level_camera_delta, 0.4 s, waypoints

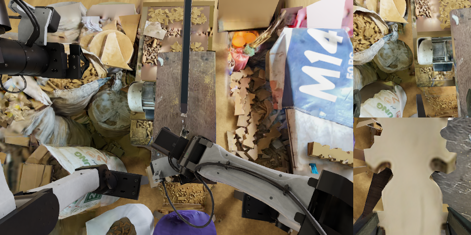R -31 680 33, -19 98 -7, -31 1 95, 60. L -291 415 256, 4 89 46, 100 1 -10, 98. Camera 1123, -7 96 27, 100 7 0

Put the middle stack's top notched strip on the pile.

R500501499500500500525 L500500500
